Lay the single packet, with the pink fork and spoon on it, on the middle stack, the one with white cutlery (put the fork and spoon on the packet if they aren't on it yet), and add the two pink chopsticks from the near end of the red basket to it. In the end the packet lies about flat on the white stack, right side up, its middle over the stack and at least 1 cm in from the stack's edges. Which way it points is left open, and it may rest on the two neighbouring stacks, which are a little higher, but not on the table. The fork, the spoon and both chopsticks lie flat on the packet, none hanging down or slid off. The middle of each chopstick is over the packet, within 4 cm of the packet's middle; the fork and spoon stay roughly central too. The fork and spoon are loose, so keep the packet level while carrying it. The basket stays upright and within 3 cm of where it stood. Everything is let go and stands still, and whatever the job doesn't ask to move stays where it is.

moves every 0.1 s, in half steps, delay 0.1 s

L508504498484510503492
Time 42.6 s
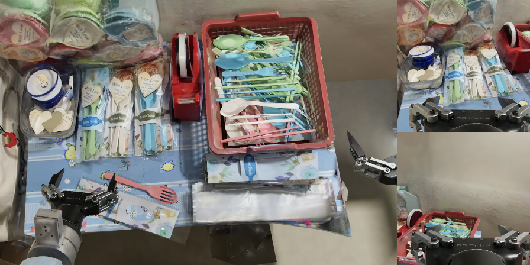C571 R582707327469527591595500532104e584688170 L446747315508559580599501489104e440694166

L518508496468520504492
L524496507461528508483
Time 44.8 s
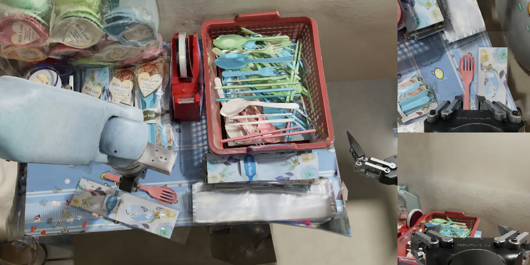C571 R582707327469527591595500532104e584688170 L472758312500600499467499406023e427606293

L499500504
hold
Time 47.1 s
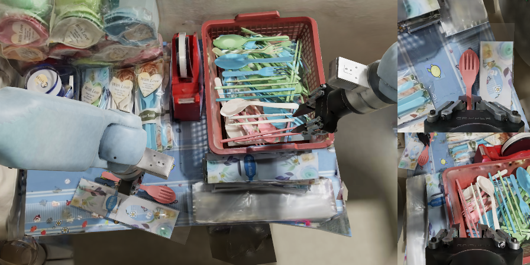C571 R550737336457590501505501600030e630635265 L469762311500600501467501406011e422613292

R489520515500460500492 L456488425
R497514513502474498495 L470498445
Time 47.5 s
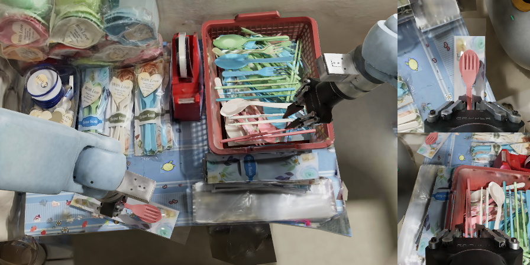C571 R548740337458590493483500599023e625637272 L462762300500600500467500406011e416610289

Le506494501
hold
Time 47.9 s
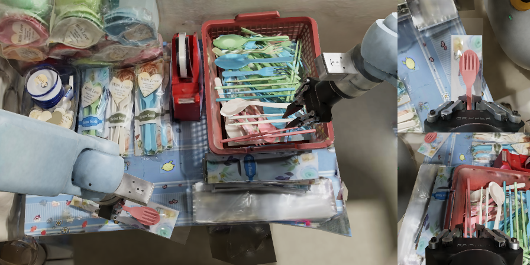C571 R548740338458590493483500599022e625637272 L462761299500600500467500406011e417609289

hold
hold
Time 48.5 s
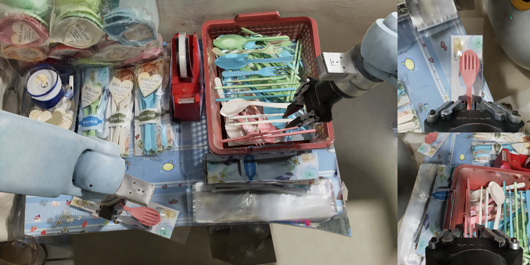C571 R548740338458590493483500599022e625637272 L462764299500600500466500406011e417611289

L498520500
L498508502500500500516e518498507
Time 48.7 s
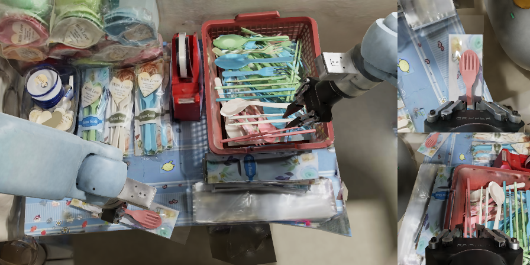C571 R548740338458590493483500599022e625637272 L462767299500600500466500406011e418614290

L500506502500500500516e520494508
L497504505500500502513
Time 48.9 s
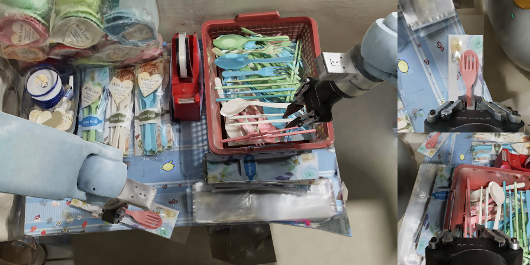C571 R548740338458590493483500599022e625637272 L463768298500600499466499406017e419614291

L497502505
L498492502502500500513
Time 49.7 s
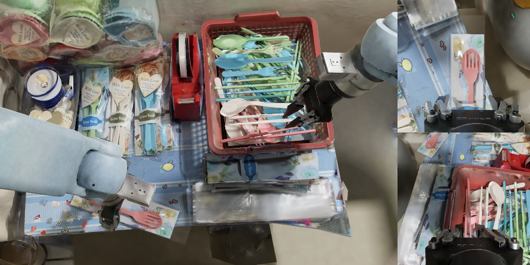C571 R548740338458590493483500599022e625637272 L462766300500600500466500406076e420612291

L500522502e516514507
R489514498 L500520500500500500470e516512507
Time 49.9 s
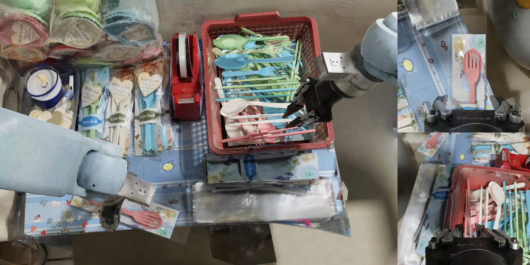C571 R548740338458590493483500599022e624637272 L463768300501600500466500406078e421613291

R479528496 L496512501498500502469
R472550491 L498506502500498500477
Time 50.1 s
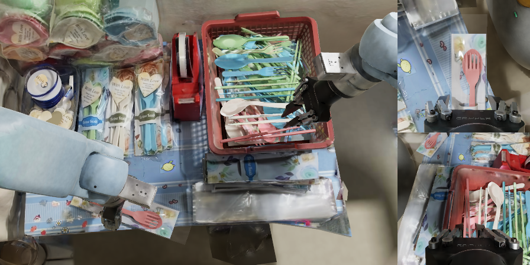C571 R546742338458590493482499598022e623638273 L463769300500600500466500406061e422614292

R471562489 L498504502500500500488
R480556490 L498504500500500500488
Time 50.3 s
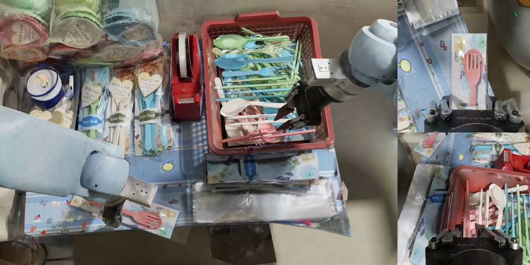C571 R543746338458590493482499598022e622640274 L463769300500600500466500406061e422614292

R488544492 L498504500500500500488
R498528498 L498488500
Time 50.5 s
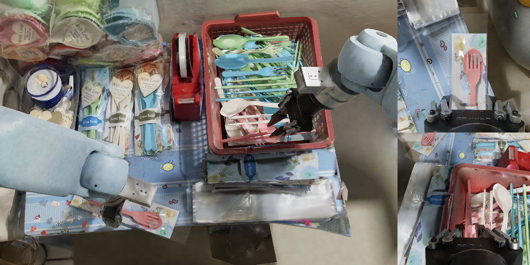C571 R541751337458590493482500598022e620642276 L463769300500600500467500406061e422614292

R500520498 L498474500
R502514500 L500454502
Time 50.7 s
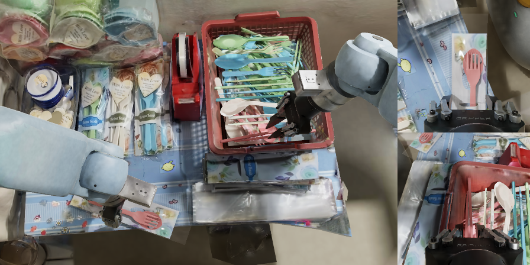C571 R541753337458590493483500598022e619643276 L463767300500600500466500406061e422612292

R502512498 L500444502
R502510498 L502454502
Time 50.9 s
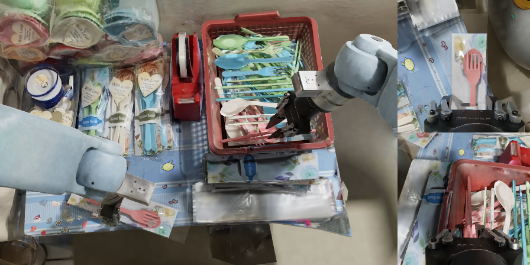C571 R541754337458590493483500598022e619644276 L462763300500600500466500406061e421609291

R500508498 L502466500
R500506498 L502484498
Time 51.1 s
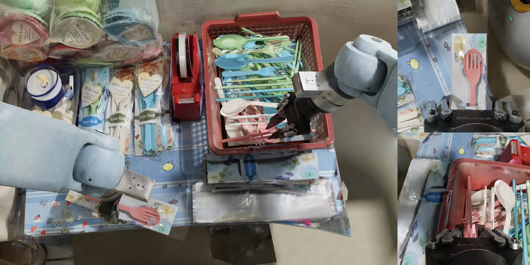C571 R541755337458590493483500598022e619644276 L463759300500600500466500406061e420605290

R500504498 L502492500
R500504498
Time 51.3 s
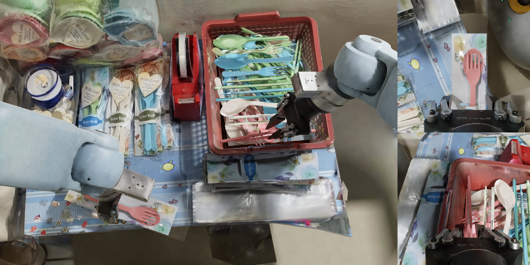C571 R541755337458590493483500598022e619644276 L463757300500600500466500406061e420604289

R499504496
hold
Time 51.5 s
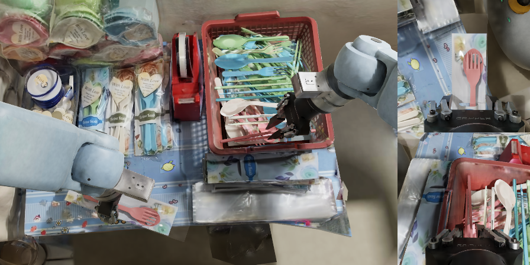C571 R541755337458590493483500599022e619644276 L463757300500600500466500406061e420604289

hold
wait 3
R500502498500500500478 L500496518500512500490
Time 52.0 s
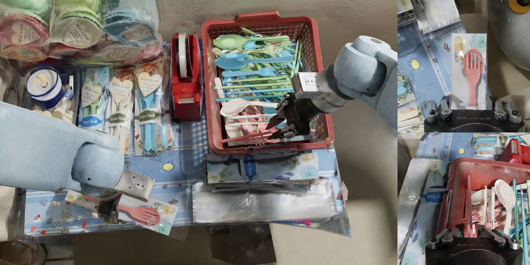C571 R541755337458590493483500599022e619644276 L463757300500600500466500406061e420603290

R500502498500500500478 L499494535500524500490
R502502498498500500487 L494488571502542502490
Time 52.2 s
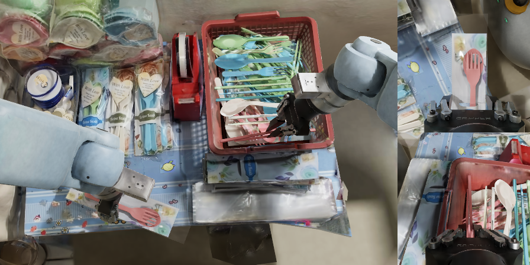C571 R541755337458590493483500599010e619644276 L463757301501600499461499408061e421603290

R500502500500500500494 L491486586502554502490
R500502502500500500494 L487484609504558501490e515498505
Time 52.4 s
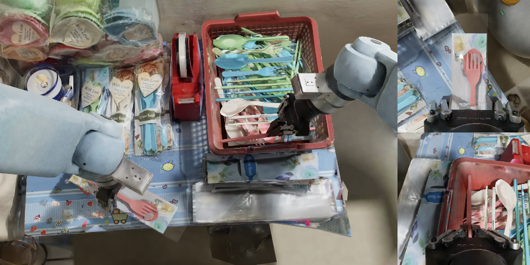C571 R541756336458590493483500598007e619644276 L464756308501600498445499416061e425601291

R500502502500500500494 L483486618502558502490e503514504
R500488502 L483496628502548500490
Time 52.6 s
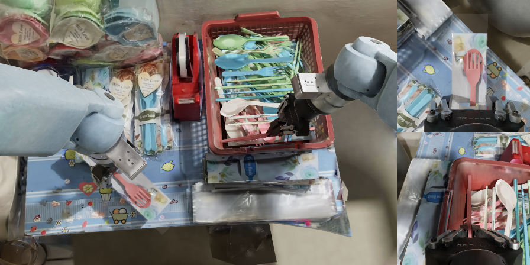C571 R541756336458590493483500598007e619644276 L463754318500600498428499431061e427600291

R500474500 L478502635504542501490
R500450502 L470518626504532501490e504564511
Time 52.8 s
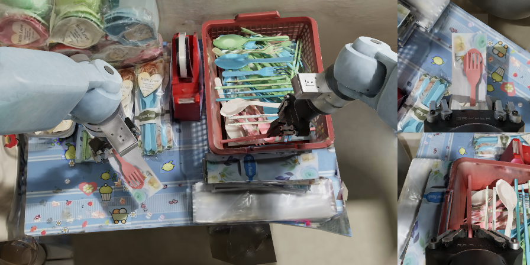C571 R541755336458590492483501598007e619644276 L462753330501600498416500445061e428603292

R497434507 L469530617502520502490e496584511
R475424509502510502493 L482542573502508500490
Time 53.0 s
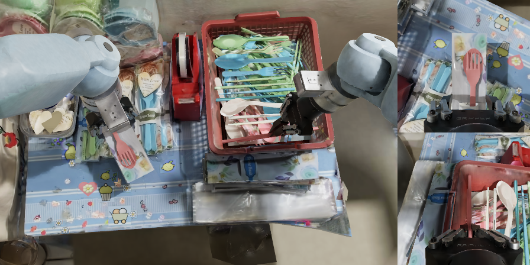C571 R542749336459591492483501599007e621641275 L458756344500600499410500456061e429611294

R456422507502520502493 L492546540
R427446503503530504493 L500534510
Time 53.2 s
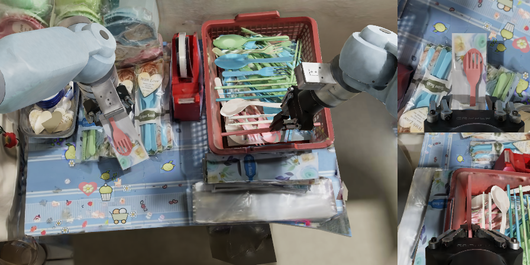C571 R540744336459591494489501599007e622640274 L457759348500600500410500457061e430616294

R413472501502538502493 L498520502e487532497
R406492490498540502493e484544501 L499508504500502500516e480524494
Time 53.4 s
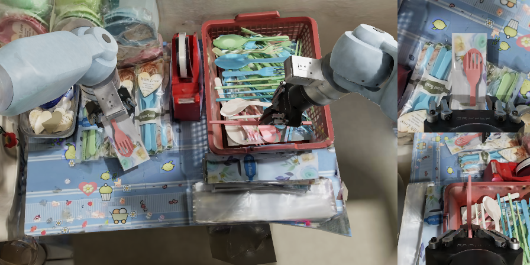C571 R533740338458591501503500600007e622640274 L457762349500600500410500457061e430619295

R404494489501538504493e477518519 L502508502500500498516
R407494492500540502493 L502504502500500500513
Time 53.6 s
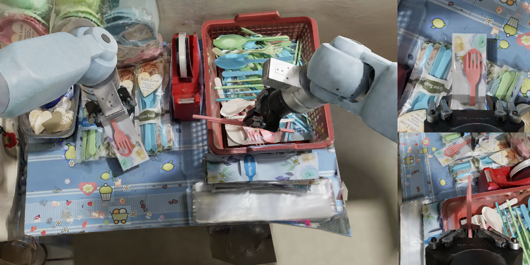C571 R524740337458591508518500598007e620642275 L457763349500600500409500457067e428621294

R413492495500538498493
R419492504504540497493 L498478498e478492492
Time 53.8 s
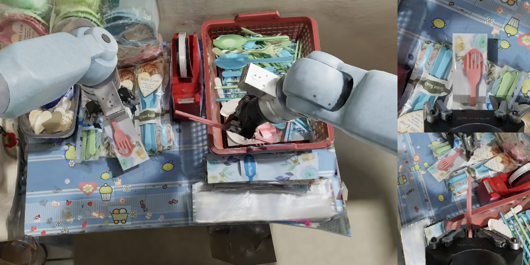C571 R514740336459590513534502594007e617639280 L457763349500600500410500457075e428621294

R418498500504540497493 L495454497e465476489
R412504497500538500493e430522545 L469436476
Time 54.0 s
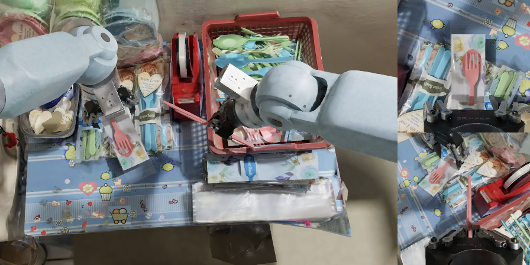C571 R506739337463590521549500587007e610636286 L457760348499600500410499457075e425620293

R409506502500536500493e421534543 L444432454
R413512512500536500493 L414450430
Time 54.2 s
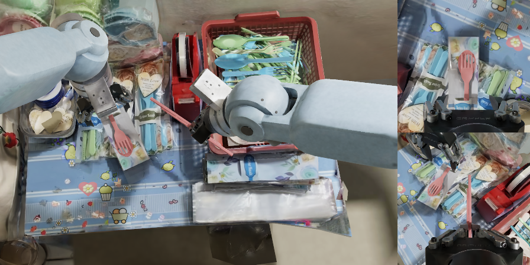C571 R498740336466591525560500580007e603639291 L453753346500600500410500457075e419614291

R413516516500536502493 L408466419
R417520521500534502493 L408476417e407468435
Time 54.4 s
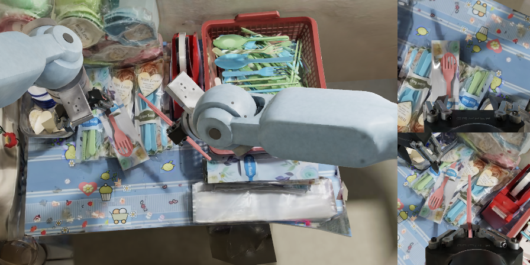C571 R487743337471591531573500569007e592645294 L441748337500600501410500457075e408607284

R417524523500532502493e398522529 L417476425e413476432
R424526528500530502493e399514525 L444484446
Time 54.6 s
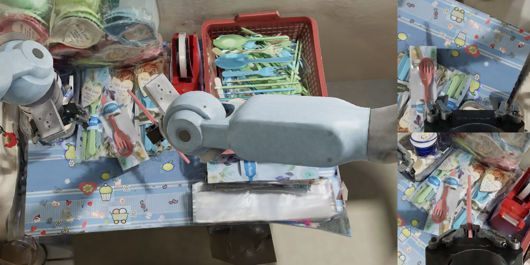C571 R480745338473591533578501562007e584648296 L433746332499600500410500457075e401605279

R435524533504524497493 L466488464
R449522531502522500493 L486494482
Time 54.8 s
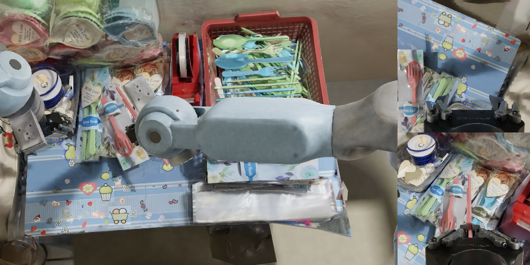C571 R472747340477591535584500555007e574650298 L428745327500600500410500457075e396603274

R455520521500518502493 L494498493
R473512520500514500493
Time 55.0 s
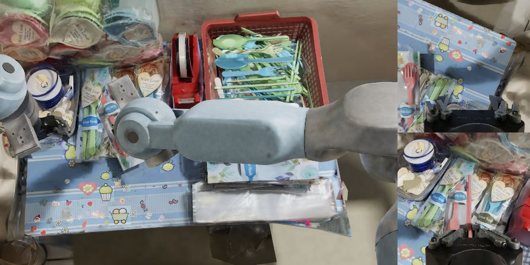C571 R467750342479590537587500549007e567653299 L427744326500600500410500457075e395603273

R480506514500510500493
R492500512
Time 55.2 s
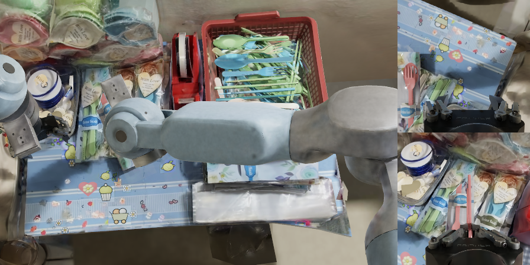C571 R464751343481591538589500546007e563654298 L427744326500600500410500457075e395602273

R497498507
R499496506
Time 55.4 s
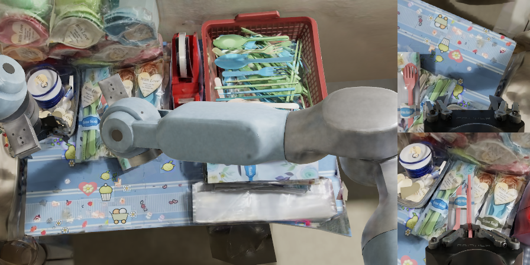C571 R464752344481590538589500545007e562655298 L427744326500600500410500457075e395602273

R499496506
R499496504
R499496504
R499496504
R498498502
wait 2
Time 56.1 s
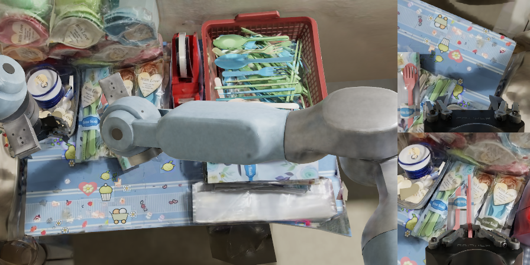C571 R464751344481590538590500544008e561655298 L427744325500600500410500457075e395602273

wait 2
R493520514
R487540525
R493556524
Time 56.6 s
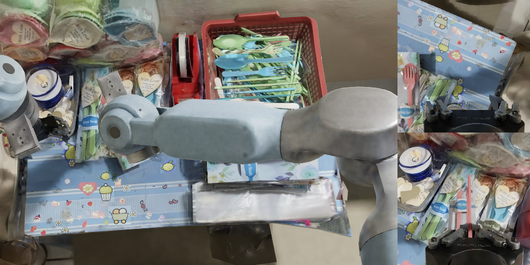C571 R462753346480590539590501544008e560655298 L427744325500600500410500457075e395602273

R498558519
R502540510
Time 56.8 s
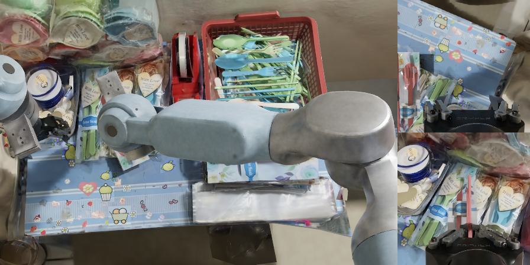C571 R461758349480590539590501544008e557657297 L427744325500600500410500457075e395602273

R505524503
R504512499500500498514
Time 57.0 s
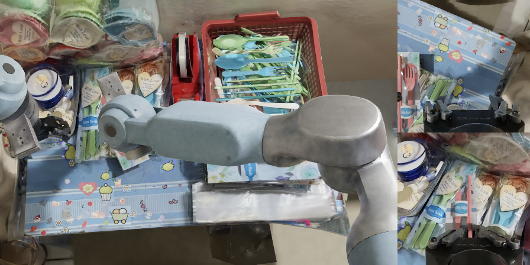C571 R461761350481590539590500543008e555658296 L427744325500600500410500457075e395602273

R501510496500498498509
R501508494500498500506
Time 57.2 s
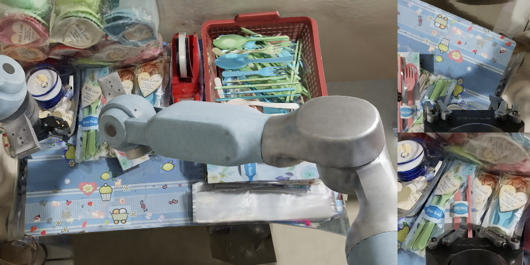C571 R461762350481590539590500543016e554659296 L427744325500600500410500457075e395602273

R503506495
R506484491
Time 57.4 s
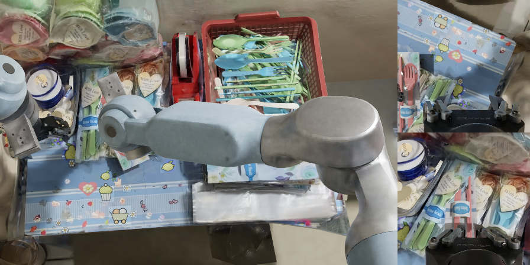C571 R461762350481590539590500544016e555659296 L427744325500600500410500457075e395602273

R505462487
R520436469500498500514
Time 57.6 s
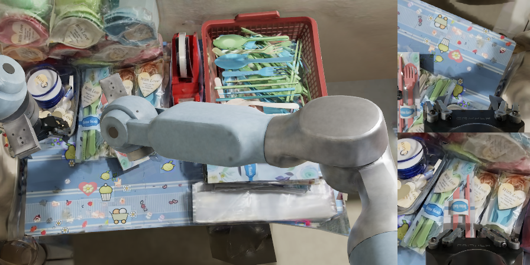C571 R462760349482590539590500543016e556658297 L427744325500600500410500457075e395602273

R537422452500498500514
R545428440498498502524e581488498
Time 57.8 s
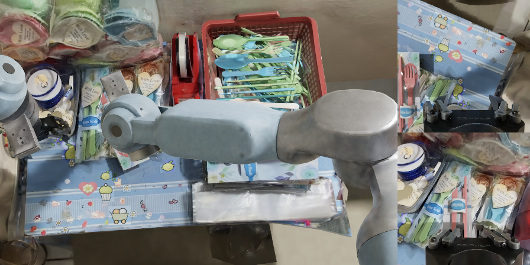C571 R466754346483590539590499543023e562656298 L427744325500600500410500457075e395602273

R542436436498496502517e576492493
R532458447498496502516
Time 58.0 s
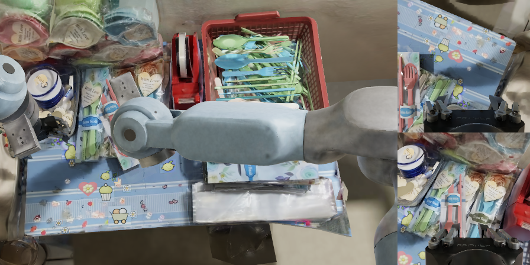C571 R473745340482590539590499543041e571654298 L427744325500600500410500457075e395602273

R518472460500496502509
R507484482500498500505
